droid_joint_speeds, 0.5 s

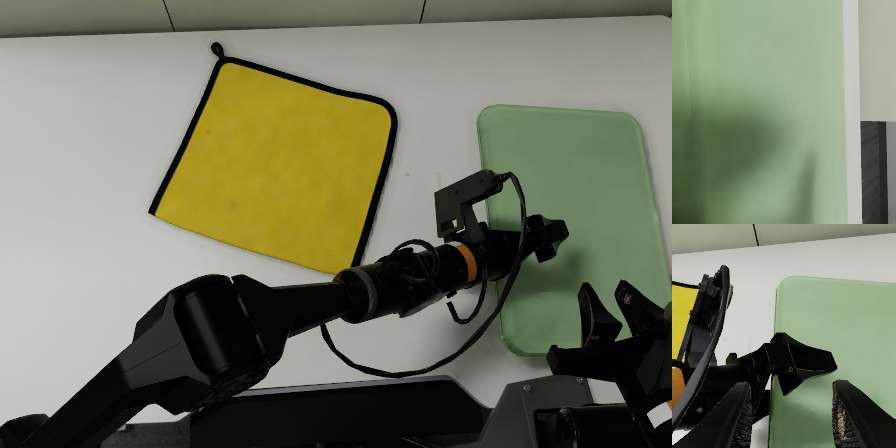R joints 0 4 -28 5 58 0, 132 -292 283, 86 7 -50, 1 -99 -11, 34. L joints -68 141 -94 0 -13 -75, 246 -281 87, 33 -79 -51, -1 -54 84, 99. Camera 11 -16 962, 30 -2 -95, -6 -100 0

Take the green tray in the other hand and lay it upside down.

[0.00, 0.00, 0.00, 0.00, 0.00, 0.00, 0.65, 0.03, -0.08, 0.27, -0.04, -0.20, 0.05, 0.00]
